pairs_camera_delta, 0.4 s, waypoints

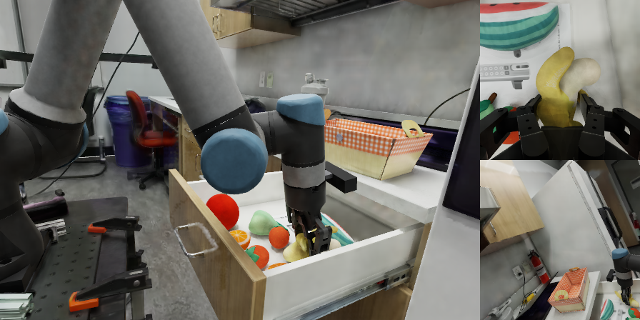R 138 177 541, 13 92 36, 29 31 -91, 47. Camera 388, 5 -96 -27

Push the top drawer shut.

position x=-19 y=-41 z=-22 rotation rx=-0.4 ry=-0.5 rz=+0.1 grip=+28
